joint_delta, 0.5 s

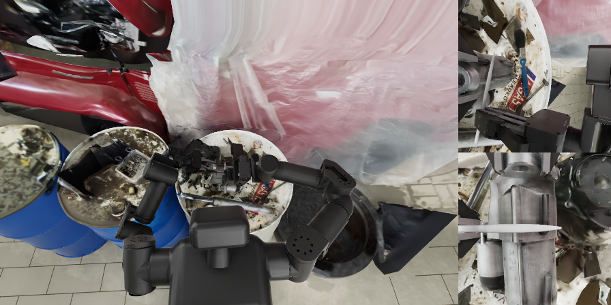R joints -77 -47 83 -120 -157 18 -67, 380 -28 126, 15 35 -92, 6 -94 -34, 8. L joints -31 24 -24 -116 -6 53 -81, 441 30 167, 4 -81 -58, -100 -4 0, 36. Camera -120 -28 1176, 53 -2 -85, -4 -100 -1

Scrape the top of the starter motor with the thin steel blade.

R478472488501462535482492 L500500500500500500500489
